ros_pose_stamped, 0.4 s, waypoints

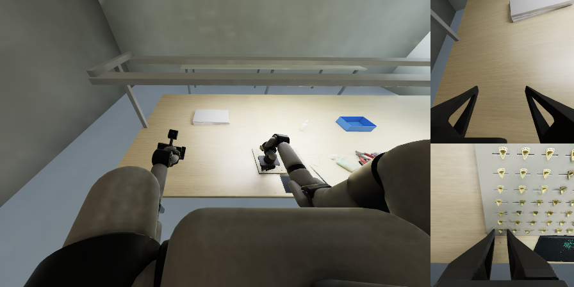R 485 -231 30, 1 -1 -100, 3 -100 1, 22. L 535 292 144, 74 13 -66, -3 -98 -22, 89. Base. Camera 64 63 679, 70 0 -72, 0 -100 1
right_pose: {position: {x: 0.4850, y: -0.2315, z: 0.0302}, orientation: {x: 1.000, y: 0.013, z: 0.003, w: 0.003}}
right_gripper: {position: 0.0219}
left_pose: {position: {x: 0.5345, y: 0.2924, z: 0.1436}, orientation: {x: -0.908, y: 0.059, z: -0.404, w: 0.095}}
left_gripper: {position: 0.0894}
base: {forward: 0.0000, left: 0.0000, turn_left: 0.000}

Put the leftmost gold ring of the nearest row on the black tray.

right_pose: {position: {x: 0.4850, y: -0.2298, z: 0.0232}, orientation: {x: 1.000, y: 0.016, z: 0.005, w: 0.003}}
right_gripper: {position: 0.0230}
left_pose: {position: {x: 0.5345, y: 0.2925, z: 0.1438}, orientation: {x: -0.908, y: 0.059, z: -0.403, w: 0.094}}
left_gripper: {position: 0.0893}
base: {forward: -0.0001, left: 0.0000, turn_left: 0.000}
